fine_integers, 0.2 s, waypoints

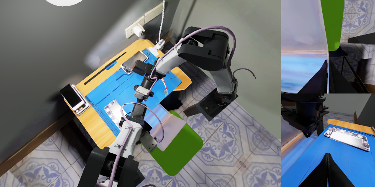R 223 26 17, -40 84 -36, 89 45 6, 0. L 85 88 -18, -31 -12 -94, -14 99 -8, 2. Camera 110 95 707, 21 -16 -96, -61 -79 0
22342,2570,1725,-10219,-17458,-7762,0,8522,8829,-1837,1853,-28049,1414,199

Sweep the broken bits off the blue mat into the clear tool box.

20827,2257,1132,-10400,-17733,-7981,0,8471,9090,-2005,1988,-28024,1253,0
